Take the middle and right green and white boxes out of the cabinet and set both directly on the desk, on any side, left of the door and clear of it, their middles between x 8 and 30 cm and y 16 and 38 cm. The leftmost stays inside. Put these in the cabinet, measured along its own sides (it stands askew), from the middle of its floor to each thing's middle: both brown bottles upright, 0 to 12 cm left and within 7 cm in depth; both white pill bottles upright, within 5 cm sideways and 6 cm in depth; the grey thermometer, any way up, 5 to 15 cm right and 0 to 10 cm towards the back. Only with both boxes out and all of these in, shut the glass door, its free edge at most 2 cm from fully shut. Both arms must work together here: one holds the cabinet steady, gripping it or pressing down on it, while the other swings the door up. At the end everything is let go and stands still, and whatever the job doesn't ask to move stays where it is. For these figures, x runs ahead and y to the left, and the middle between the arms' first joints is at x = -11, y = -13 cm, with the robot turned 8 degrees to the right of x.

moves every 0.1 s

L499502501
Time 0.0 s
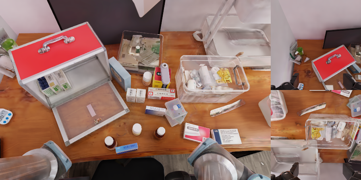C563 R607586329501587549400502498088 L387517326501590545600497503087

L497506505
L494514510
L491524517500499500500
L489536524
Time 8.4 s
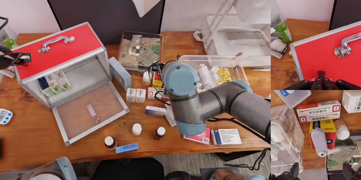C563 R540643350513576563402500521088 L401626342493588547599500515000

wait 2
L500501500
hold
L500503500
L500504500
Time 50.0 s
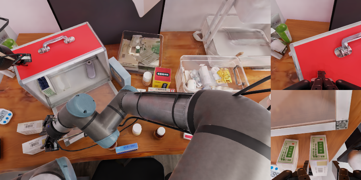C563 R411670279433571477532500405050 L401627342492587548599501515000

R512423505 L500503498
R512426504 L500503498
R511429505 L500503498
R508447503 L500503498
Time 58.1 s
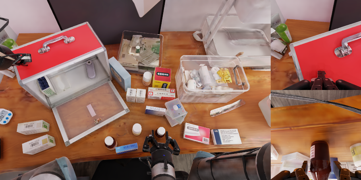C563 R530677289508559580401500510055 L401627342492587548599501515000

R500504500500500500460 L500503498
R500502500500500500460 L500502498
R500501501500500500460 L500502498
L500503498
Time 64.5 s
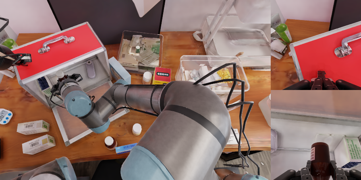C563 R419668350451559564421500439041 L401627342492587548599501515000

R488510516 L500503498
R488510516 L500503498
R488510516 L500503498
R487510516 L500503498
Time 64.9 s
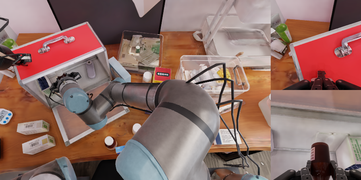C563 R417670354451559564421500439041 L401627342492587548599501515000

R487510516 L500503498
R487510516 L500502498
R487510516 L500502498
R488510515 L500503498
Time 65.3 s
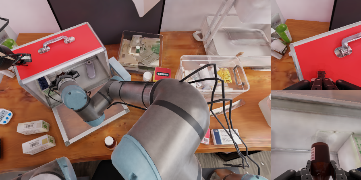C563 R414673358451559564421500439041 L401627342492587548599501515000

R489510515 L500503498
R492509511 L500503498
R494509508 L500503498
R497506504 L500503498
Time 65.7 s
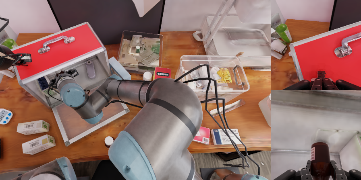C563 R411675361451559564421500439041 L401627342492587548599501515000

R498504502 L500503498
R499502501500500500514 L500503498
R499501501500500500511 L500502498
R500500501500500500511 L500503498
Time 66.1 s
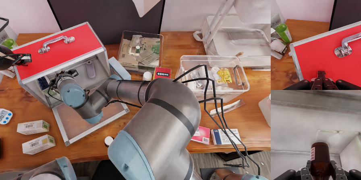C563 R411676361451559564421500439042 L401627342492587548599501515000

R500500500500500500511 L500502498
R505493493500500500509 L500503498
R511487486 L500503498
R518478478 L500503498
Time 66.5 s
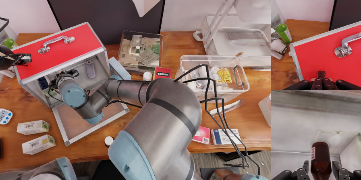C563 R412675360451560563421500439052 L401627342492587548599501515000

R522469471 L500503498
R523468469 L500503498
R522469469 L500503498
R517476477 L500502498
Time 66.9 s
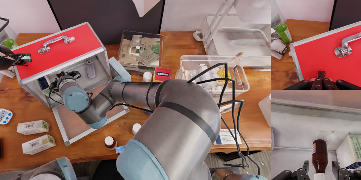C563 R417668354451560563421500439052 L401627342492587548599501515000

R511484484 L500503498
R506490490 L500503498
R503494494 L500503498
R501496496 L500503498
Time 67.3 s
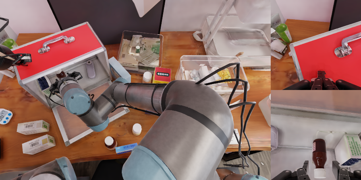C563 R420666351451560563421500439052 L401627342492587548599501515000

R500497498 L500503498
R500498498 L500503498
L500502498
L500503498
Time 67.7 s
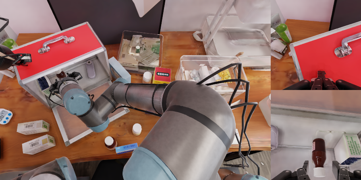C563 R420665350451559564421500439052 L401627342492587548599501515000

L500503498
R502498494 L500503498
R509491477498502500500 L500503498
R521482451496505499500 L500503498
R538473421494508498500 L500503498
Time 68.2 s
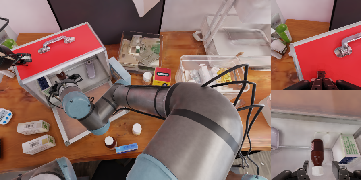C563 R421663345452560564420499440052 L401627342492587548599501515000

R558467393493510497500 L500502498
R551473410494508498500 L500502498
R568472397494509497500 L500503498
R585474390495510497500 L500503498
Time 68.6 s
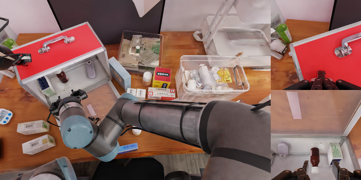C563 R434656321458564564416498446052 L401627342492587548599501515000

R572481412496508497500 L500503498
R587483406497509497500 L500503498
R597488409498510497500 L500503498
R579492429498508497500 L500503498
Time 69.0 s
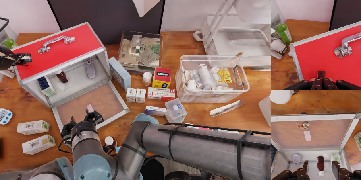C563 R454651298464567565412498453052 L401627342492587548599501515000

R583495432499508498500 L500502498
R577498443500507498500 L500502498
R565500454500505498500 L500502498
R547501468500503499500 L500503498
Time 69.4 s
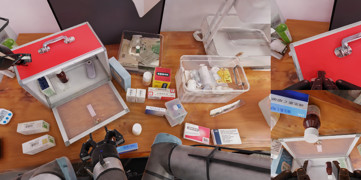C563 R472650283469568566409499458052 L401627342492587548599501515000

R529501481 L500503498
R516501490 L500503498
R508501496 L500503498
R504501498 L500503498
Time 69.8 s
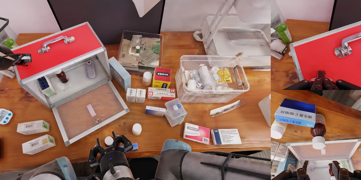C563 R477650280470568567409499459052 L401627342492587548599501515000

L500503498
L500502498
L500503498
L500503498
L500503498
R499506501500500500493 L500503498
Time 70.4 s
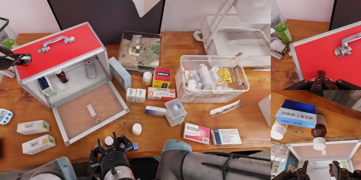C563 R478650279470568566409499459052 L401627342492587548599501515000

R499511501500500500493 L500502498
R499516501500500500493 L500503498
R499520501 L500503498
R500522501 L500503498
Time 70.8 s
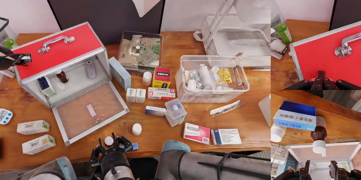C563 R478653279470568566409499459045 L401627342492587548599501515000

R500523501 L500503498
R500524500 L500503498
R500524500 L500503498
R500524500 L500502498
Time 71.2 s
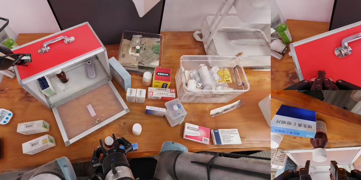C563 R477658280470568566409499459045 L401627342492587548599501515000

R500523500 L500502498
R500520500 L500503498
R500517500 L500503498
R500511501 L500503498
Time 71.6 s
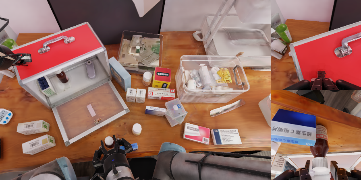C563 R477663280470568566409500459045 L401627342492587548599501515000

R500507501 L500503498
R500504501500500500460 L500503498
R500502500500500500460 L500503498
R500501500500500500460 L500502498
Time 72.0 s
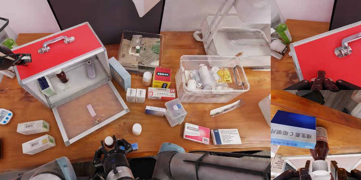C563 R477665280470568566409499459038 L401627342492587548599501515000

L500503498
R500501500500500500469 L500503498
R500501500500500500469 L500503498
R497489504500500499469 L500503498
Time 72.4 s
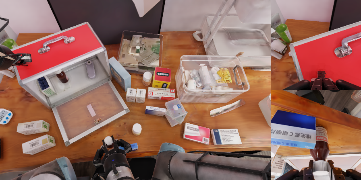C563 R477665280470568567409499459032 L401627342492587548599501515000

R494478509 L500503498
R485465521 L500503498
R476454532 L500502498
R469450540 L500503498
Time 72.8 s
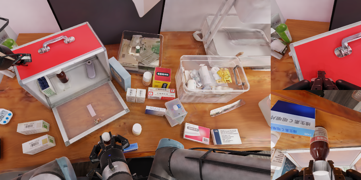C563 R475658284471569566409500459032 L401627342492587548599501515000

R465447546 L500503498
R467451544 L500503498
R470456541 L500503498
R479467529 L500502498
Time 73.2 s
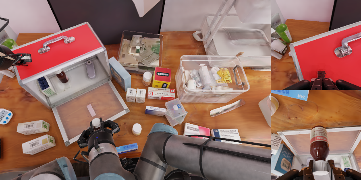C563 R467648294471569566409500459032 L401627342492587548599501515000

R486478519 L500503498
R492486510 L500503498
R496492505 L500503498
R498494503 L500503498
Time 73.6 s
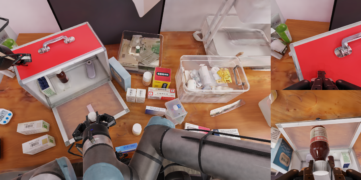C563 R465644297471569566409500459032 L401627342492587548599501515000

R499496501 L500503498
R499496501 L500503498
R499498500 L500503498
L500503498
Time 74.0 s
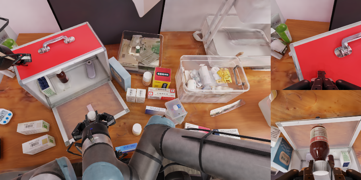C563 R464643298470569566409500459032 L401627342492587548599501515000

L500503498
R488502506500498501490 L500502498
R458506525500491502490 L500503498
R419513551500482503490 L500503498
R386521580503472505490 L500503498
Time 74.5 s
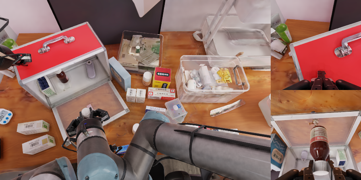C563 R455644303465568564412499453032 L401627342492587548599501515000

R402519571503476504490 L500503498
R397525584507472505490 L500503498
R407527585509472506490 L500503498
R422525576510475505490 L500502498
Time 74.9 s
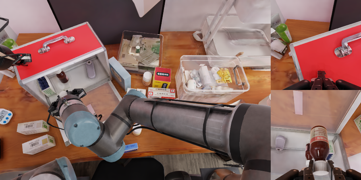C563 R430649323448564557425498434032 L401627342492587548599501515000

R445520557508482504490 L500503498
R467514536505489502490 L500503498
R483509519503494501490 L500503498
R493506509501497500490 L500503498
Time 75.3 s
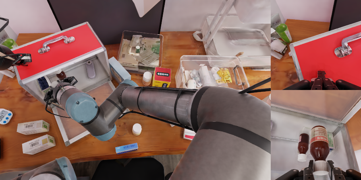C563 R420652334440559554433500426032 L401627342492587548599501515000

R497504504 L500503498
R499503502 L500503498
R500502501 L500503498
L500502498
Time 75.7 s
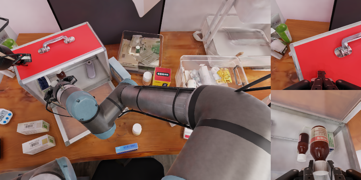C563 R419653334439559553434500425032 L401627342492587548599501515000

L500503498
L500503498
L500503498
R496503501499500499490 L500503498
R492505504498500497490 L500503498
R488507506496500496490 L500503498
R485508507496500495490 L500503498
